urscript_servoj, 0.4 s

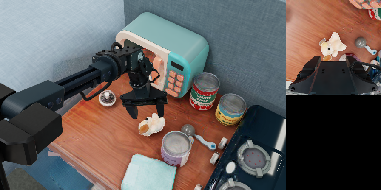R joints 10 13 10 -13 64 -20, 343 25 87, 5 -21 -98, 58 -79 20, 50. Camera 67 -192 600, 47 39 -79, 64 -77 0
servoj([0.1667, 0.2334, 0.1763, -0.2237, 1.1224, -0.3557])
rq_move(0)

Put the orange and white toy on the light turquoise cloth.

servoj([0.1276, 0.2785, 0.1238, -0.1578, 1.1737, 0.0621])
